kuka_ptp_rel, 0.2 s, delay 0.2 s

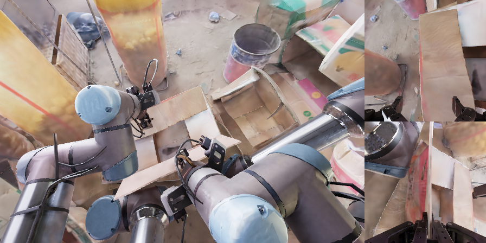R joints 29 -36 -132 -99 61 181, 154 7 464, 39 27 -88, 78 41 47, 5. L joints -78 -53 -139 -51 82 -99, 368 157 435, 48 -3 -88, -83 -35 -44, 88. Camera 75 0 941, 43 2 -90, 2 -100 -2

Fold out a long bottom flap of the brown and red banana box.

R: PTP_REL {A1 0.06, A2 0.05, A3 0.04, A4 -0.01, A5 0.02, A6 0.03}
R: GRIP(0.0)
L: PTP_REL {A1 -1.32, A2 -0.43, A3 -0.73, A4 1.26, A5 0.64, A6 -1.16}
